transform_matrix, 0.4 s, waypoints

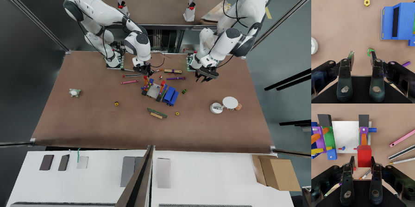R 355 -62 293, -1 -1 -100, -40 -91 1, 35. L 451 368 365, 19 -8 -98, -42 -91 0, 32. Camera 877 25 1053, -31 0 -95, -2 100 0
right matrix: 0.915 -0.404 -0.006 0.355 -0.404 -0.915 -0.007 -0.062 -0.003 0.009 -1.000 0.293; gripper: 0.035
left matrix: 0.889 -0.418 0.187 0.451 -0.410 -0.909 -0.081 0.368 0.204 -0.004 -0.979 0.365; gripper: 0.032

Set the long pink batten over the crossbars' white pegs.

right matrix: 0.915 -0.404 -0.004 0.354 -0.404 -0.915 -0.007 -0.064 -0.001 0.008 -1.000 0.291; gripper: 0.044
left matrix: 0.889 -0.418 0.187 0.452 -0.410 -0.909 -0.081 0.368 0.204 -0.004 -0.979 0.365
